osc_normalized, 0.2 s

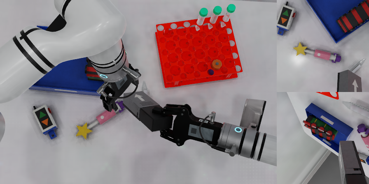R 321 -11 180, 30 92 -25, -79 9 -61, 31. L 367 61 222, -6 -10 -99, 78 -62 2, 62. Camera 172 31 932, 27 0 -96, 0 -100 0

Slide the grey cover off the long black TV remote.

[-0.089, 0.058, 0.006, -0.124, -0.403, 0.341, 1.00, -0.074, 0.070, 0.047, 0.109, -0.006, -0.059, -0.99]
